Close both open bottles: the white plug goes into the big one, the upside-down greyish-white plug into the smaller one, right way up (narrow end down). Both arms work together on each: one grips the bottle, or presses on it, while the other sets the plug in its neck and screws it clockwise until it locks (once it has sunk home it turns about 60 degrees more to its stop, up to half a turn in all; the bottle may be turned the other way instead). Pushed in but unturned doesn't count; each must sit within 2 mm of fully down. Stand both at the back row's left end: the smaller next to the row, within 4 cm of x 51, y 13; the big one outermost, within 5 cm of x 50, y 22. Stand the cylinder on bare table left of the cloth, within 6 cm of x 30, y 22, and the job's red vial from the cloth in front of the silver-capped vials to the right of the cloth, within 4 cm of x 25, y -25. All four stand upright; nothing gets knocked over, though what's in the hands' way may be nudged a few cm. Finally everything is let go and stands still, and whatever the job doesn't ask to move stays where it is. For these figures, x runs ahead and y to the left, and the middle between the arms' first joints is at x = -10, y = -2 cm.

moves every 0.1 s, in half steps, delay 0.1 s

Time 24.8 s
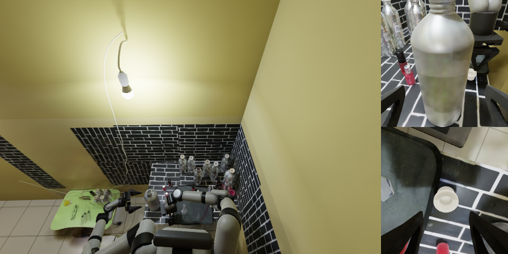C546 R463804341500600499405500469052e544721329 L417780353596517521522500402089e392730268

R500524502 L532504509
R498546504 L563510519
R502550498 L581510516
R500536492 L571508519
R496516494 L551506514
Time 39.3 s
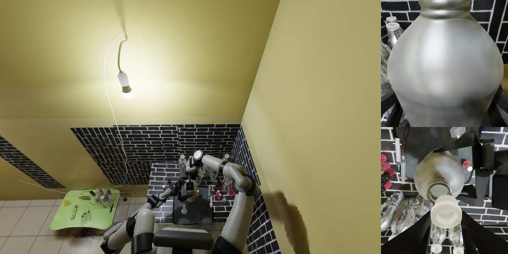C546 R496739370498600501403499477033e552652320 L500770369597514519518504402086e403740288

R504514496498416498500 L482544501486510507490
R504516496498424498500 L482544501486508507490
R504516492496438498500 L482542499486504507490
R501516488494448498500 L484542499486502507490
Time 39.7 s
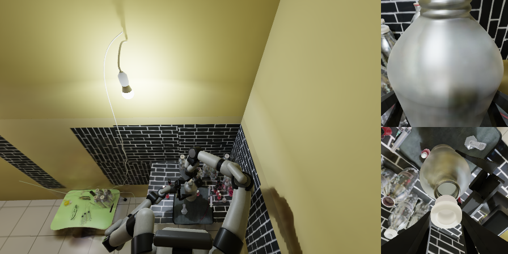C546 R496740370499600501429500430033e553661327 L500769369598515510509505401086e404740291

R504514490496472498500 L484544499486498507490
R502514490496492500500 L482544499486496505490
R506512490 L484542499486496505490
R504508492 L484540499486496505490
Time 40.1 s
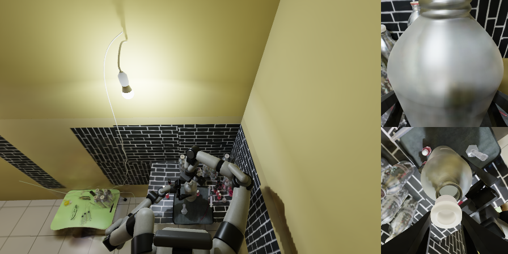C546 R496741370499600500438500422033e554667330 L499771369598515509508504400086e404740291

R504506494 L488534497488496505490
R504506494 L492524496492498504490
R504504496 L492516498
R502502498 L496508500
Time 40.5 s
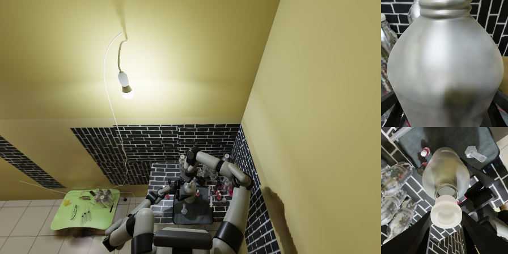C546 R496741369499600499439499421033e554668330 L498774369598517509509500400086e404740291

L498504500
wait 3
R502506498
R504510498
R504514498
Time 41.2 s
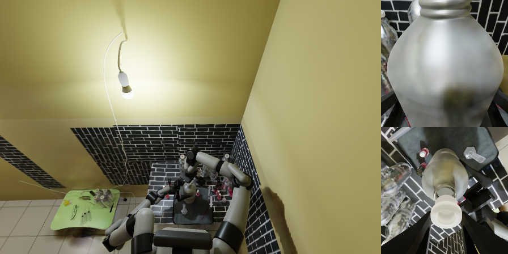C546 R496742368499600498439498421033e555668330 L498775369598518509509499400086e404740291

R504516502
R504516504e494488496
R504514502e492482494
R502508504
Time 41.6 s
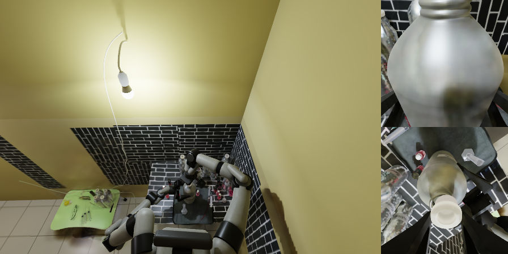C546 R497746367499600497438497421033e555668330 L498776368598519509510498400086e404740291

R498508506 L502494502
R500512504 L502494502
R500514504 L502494502
R500514504e490488496 L502494500
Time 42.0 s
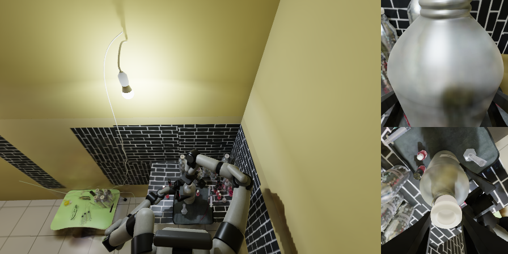C546 R497747368499600498438498421033e554667329 L497776368598519509510498400086e404740291

R502516502e488486497 L502494500
R502510504 L504488502
R502508504 L504486504
R502508504 L504486504
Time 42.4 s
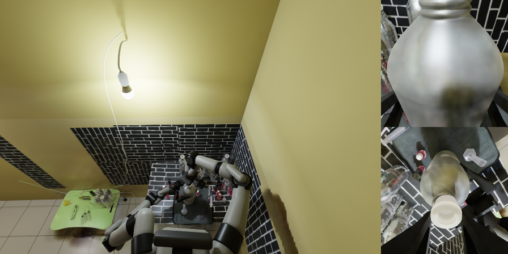C546 R496748368498600498438497421033e553666329 L497777368598520509510498401086e404740291

R502508504 L504488504
R502508504 L504488504
R502510504 L504490502
R502510502 L502492502
R502510502 L502492502
R502510502 L502492502
R502510502 L502492502
R502512502 L502494502
R502512502 L502494500
R502512502 L502494500
R502512502 L502494500
R502512502 L502494500
R502512502 L502496500
R502512502 L502496500
R502512502
R502512502
R502514500
R502510498 L494518500
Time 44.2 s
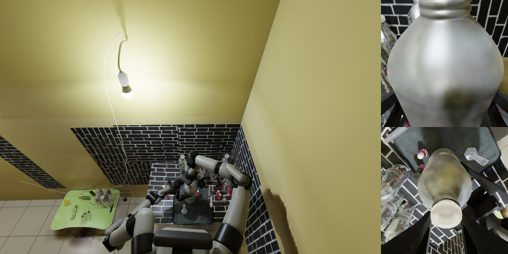C546 R497747369499600499438498421033e553665329 L499772369598516509509501400086e404740291

R500508498 L490528498494498504490
R500508498 L490526498494498504490
R500508498 L492524498494498504490
R502504498 L492520498496498504490
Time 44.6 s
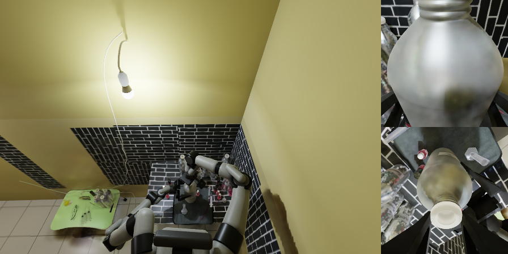C546 R496749369499600499438498421033e553666329 L499773369598516509509500400086e404740291

L494516498
L494514498
L494512500
L494510500
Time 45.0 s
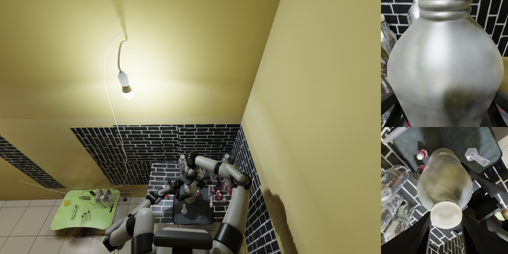C546 R496749369499600499438498422033e553666329 L499774368598517509509500400086e404740291

L496508500
L496506500
L498504500
hold
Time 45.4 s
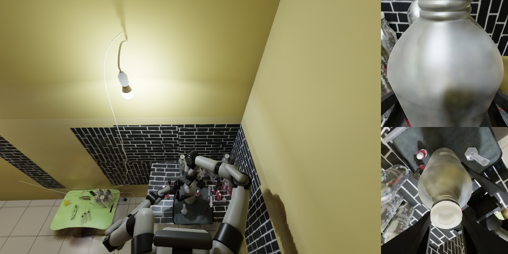C546 R496749369499600499438498421033e553666329 L498775368598517509509499400086e404740291

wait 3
R500508500
R500518500
R502516500502514500500 L500500500500496500490
R502510500500528498500 L500498500500494500490
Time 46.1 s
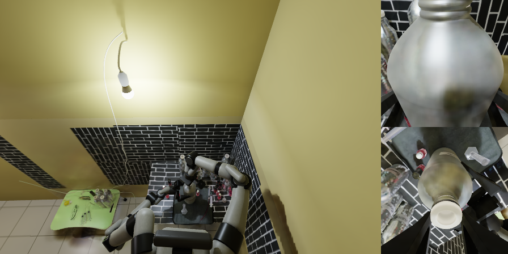C546 R496751369498600500433498426033e552664328 L498776368598518511511498401086e404740290

R506502500498548498500e475452481 L504494498500490498490
R504500504502560498500e477448477 L502492506502484498490
R504498502502564496500 L502492502502482498490
R504498502500564498500 L500494502500482500490
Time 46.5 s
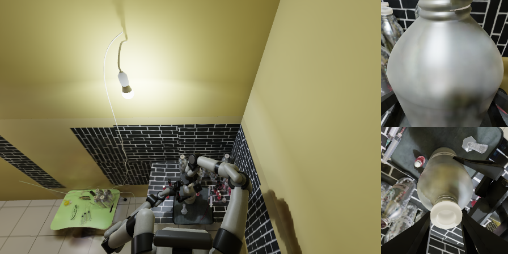C546 R496751369498600500411499455033e549658325 L498775369596518520520499402086e403740288

R506500502500564498500 L502496500500484500490
R504498500500564498500 L504496500502484500490
R506498496500564498500 L506494498502484500490
R504500496500564500500 L506492498500486498490
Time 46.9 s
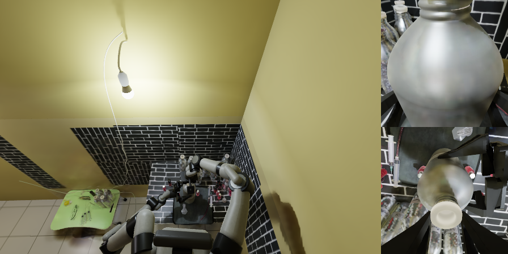C546 R496751370499600501400499500033e549654322 L497776369593519532533499405086e402741284

R504500496500564500500 L504494498500486498490
R504500496498564500500 L504496498502484498490
R504498496498566500500 L504494500502482500490
R506500498498566500500 L506494498500484500490
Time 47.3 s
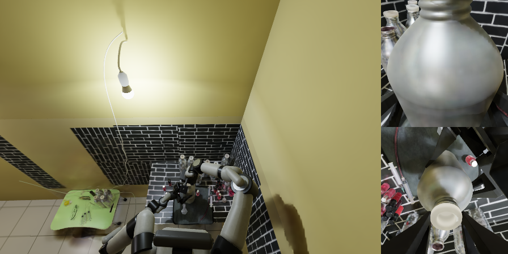C546 R496752369499600500410498543034e551651319 L497776370589519542543499410086e403742281

R506498498500566498500 L506492498500484498490
R508500498500568498500 L508494496502484498490
R508500500500568498500 L506494496502482498490
R508502500500566498500 L504494498500482498490
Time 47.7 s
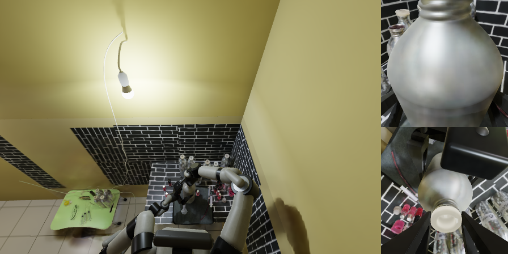C546 R495751369498600500439499579034e550650318 L497776370583519552553500415086e404743278

R508502500500566498500 L504494500500484496490
R510502500500568498500 L504496500500484498490
R510504498498568498500 L504500498500482498490e504502498
R510504498498568498500 L504500498500482498490e504502500
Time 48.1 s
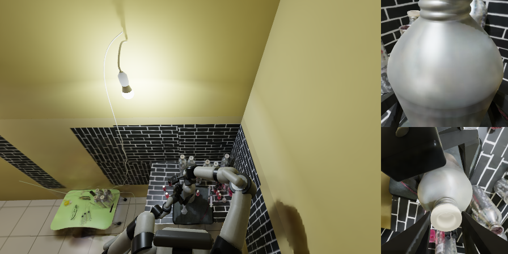C546 R496751369499600502482498598034e549652321 L497775370577519561563499422086e405744276

R506504496498566498500 L502498500500482500490
R506504498498566498500 L498496504502480500490
R508506494496562498500 L504496498500484498490
R510508492496556498500e497526518 L504500496498486498490
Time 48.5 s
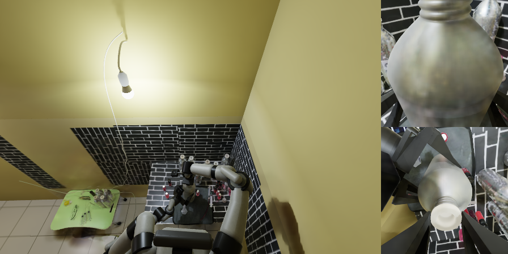C546 R496751370498600502532498595034e548657325 L497776370568519570572499430086e407746275

R510504494496546498500e494514510 L504498498500488498490
R508502494496536496500 L504494500502488498490
R508502496498520496500 L504496498500494498490
R508504494498506496500 L504496496
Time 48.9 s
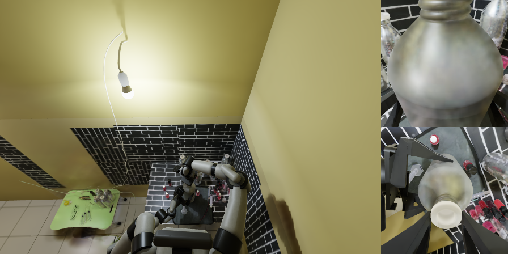C546 R496751370498600502551499586033e548659327 L497776371564519574576499435086e409747273

R508502496 L506496496
R508502496 L506496496
R508502496 L506496496
R508502496 L506496498
R506502496 L504496498
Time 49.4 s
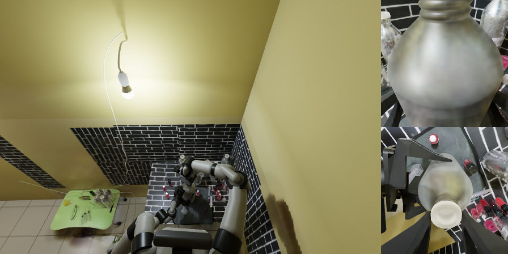C546 R496751369499600502551499586033e548659327 L497776370564519574576499435086e409747273

R506502498 L502494500
R504502498 L500494500
L500496502
L500496502
L500496502
L500496502
L500496502
L500496502
L500496502
R502500500500500500515 L500496502
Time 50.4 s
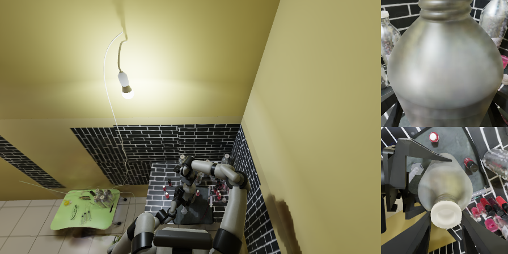C546 R497751369499600501551499586033e548659327 L497776370564519574576498435086e409748273

R502502500500500500515 L500496502
R498500502500500502510
R488492507
R488492505 L502504498
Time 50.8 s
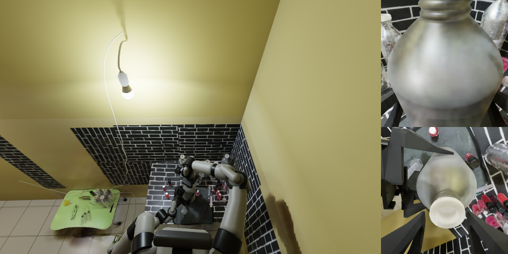C546 R498752368501600500551499586047e548659327 L497775370564518575576499435086e409748273

R492496502 L500504498
R506474498 L500504498
R516452495 L500504498
R540444496 L502504498
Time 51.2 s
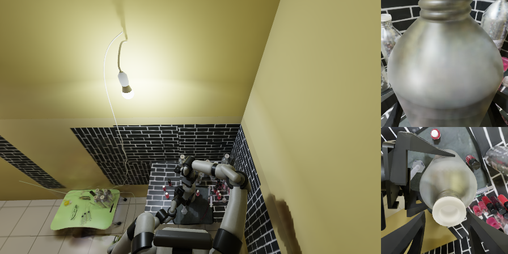C546 R498748367499600499551501586047e550658325 L497775371564518575576499435086e409747273

R560450499 L500504498
R568462499 L500480498500512500490
R564470501 L498458498500522502490
R550478504500500500495 L483420515502532502490
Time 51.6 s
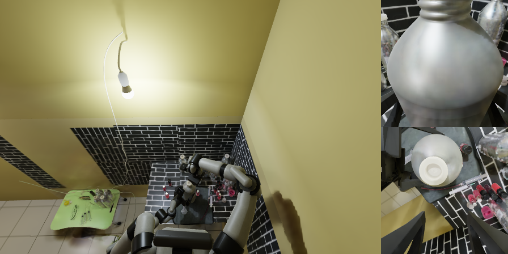C546 R510740368499600500551500586047e557653319 L497772370570519569571498429086e405744276

R544486504500500500495 L469402529502538502490
R538492506500500500495e511486479 L437428561504520504490
R536498506e509488482 L412464582502500504490
R527524513498500494500 L398490595498490502490
